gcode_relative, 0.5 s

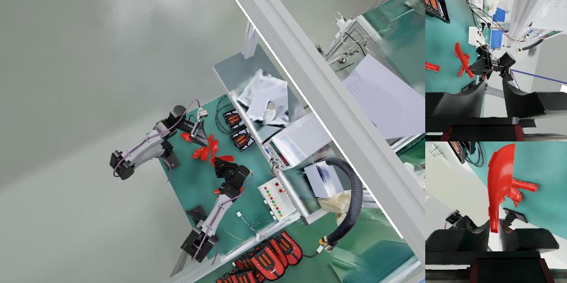R 223 30 150, 15 77 -63, -57 -45 -69, 21. L 213 111 251, 62 -77 -15, 11 -11 99, 42. Camera 124 -100 1252, 11 20 -97, 88 -48 0

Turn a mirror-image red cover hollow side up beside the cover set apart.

T1 G91 G1 X33.5 Y-62.6 Z-71.6 A-38.8 B-7.6 C-1.5 S0.0
T2 G91 G1 X-1.8 Y0.4 Z0.7 A0.5 B-0.8 C0.3 S42.2
